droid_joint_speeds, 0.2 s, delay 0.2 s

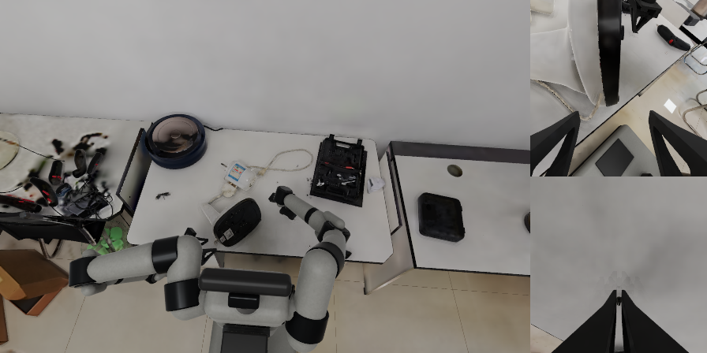R joints -40 17 -62 -71 -7 70 -50, 439 -145 28, -11 -12 -99, 86 -50 -4, 5. L joints -13 87 -75 -110 54 -35 -22, 249 193 104, 52 -75 -41, -66 -66 37, 67. Camera -121 -34 1284, 52 2 -85, 7 -100 2

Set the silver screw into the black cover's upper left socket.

[-0.35, 0.33, -0.49, -0.70, 0.05, -0.16, -0.14, 1.00, 0.00, 0.00, 0.00, 0.00, 0.00, 0.00, 0.00, 0.25]
